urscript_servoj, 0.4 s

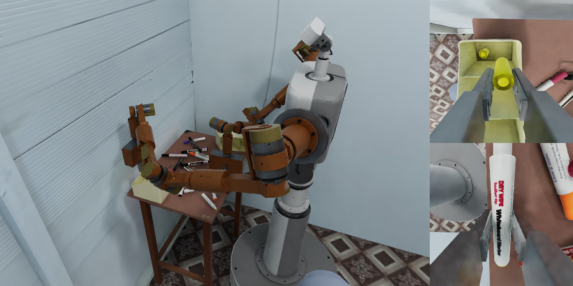R joints 138 -107 -128 -81 29 116 -24, 265 5 42, 0 1 -100, 100 4 0, 15. L joints 20 92 -44 -51 -52 98 -52, 612 156 129, 0 0 -100, 0 -100 0, 15. Camera -75 994 971, 31 -77 -56, -93 -37 0
servoj([2.4161, -1.8749, -2.2340, -1.4165, 0.5001, 2.0183, -0.4234]) # right
rq_move(209) # right
servoj([0.3515, 1.6128, -0.7741, -0.8824, -0.9089, 1.7048, -0.9100]) # left
rq_move(211) # left

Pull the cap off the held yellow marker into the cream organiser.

servoj([2.4335, -1.8501, -2.2896, -1.4088, 0.5559, 1.9809, -0.3762]) # right
rq_move(255) # right
servoj([0.3865, 1.6156, -0.7635, -0.8771, -0.8886, 1.6620, -0.9117]) # left
rq_move(255) # left
